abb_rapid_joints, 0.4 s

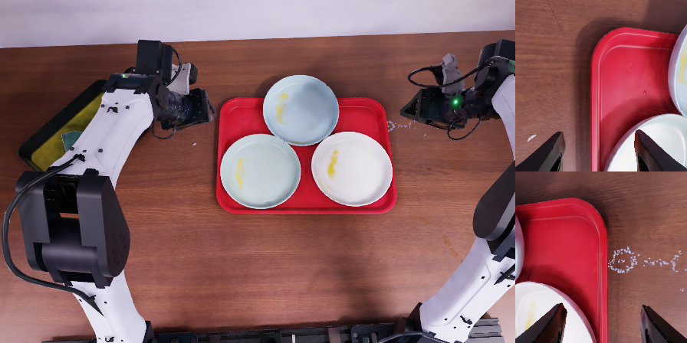R joints -21 122 100 -55 -28 -10, 460 -331 97, 34 38 -86, -5 -91 -42, 44. L joints -7 119 94 -42 21 -14, 478 132 99, 32 -41 -86, -3 -91 42, 45. Camera 67 27 789, 37 -1 -93, -4 -100 0
T_ROB_R: MoveAbsJ [-20.9,122.5,99.5,-54.8,-28.5,-9.7], vmax, fine, tool0;
T_ROB_R: g_MoveTo 43.9;
T_ROB_L: MoveAbsJ [-7.2,119.4,94.5,-42.3,21.1,-13.5], vmax, fine, tool0;
T_ROB_L: g_MoveTo 44.9;

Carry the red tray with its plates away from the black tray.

Stop;
